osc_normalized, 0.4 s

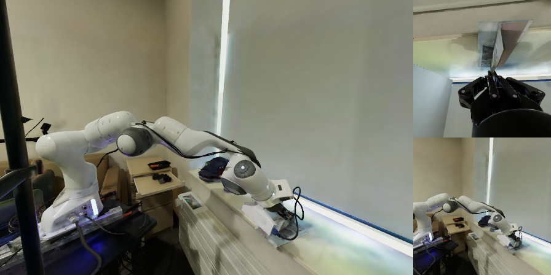R 844 332 84, 41 57 -71, -79 61 3, 9. Camera 782 -301 481, -43 89 -13, 90 44 2

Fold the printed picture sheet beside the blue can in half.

[0.037, -0.031, -0.026, 0.000, 0.000, 0.000, 0.99]
